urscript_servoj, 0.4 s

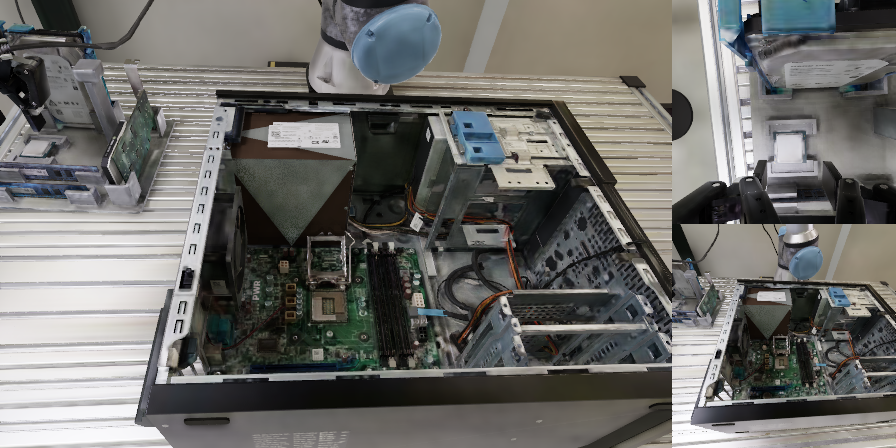R joints 8 -75 116 -130 -92 -75, 189 -485 77, -4 0 -100, 15 99 -1, 51. Camera 719 -130 462, -64 12 -76, 10 99 7
servoj([0.1318, -1.3115, 2.0225, -2.2670, -1.6012, -1.3006])
rq_move(106)

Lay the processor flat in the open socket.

servoj([0.1141, -1.2710, 2.0535, -2.3361, -1.6013, -1.3529])
rq_move(108)
